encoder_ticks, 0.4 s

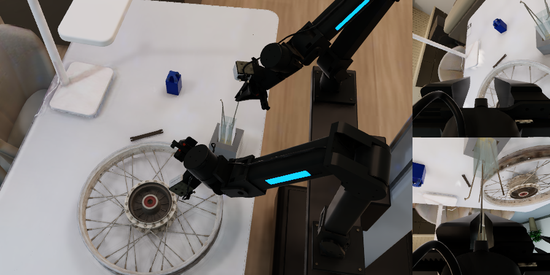R joints 35 62 23 -6 15 14, 262 -123 268, 68 19 -70, -25 97 2, 2. L joints -10 89 41 14 35 -98, 373 86 316, 55 -67 -50, -67 1 -75, 36. Camera 246 607 1218, 8 -52 -85, -99 -15 0
2442,2754,2309,1979,2220,2202,2,1938,3056,2511,2202,2451,933,36

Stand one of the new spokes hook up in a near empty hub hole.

2442,2685,2476,1730,2210,2222,0,1938,3056,2511,2202,2451,933,36
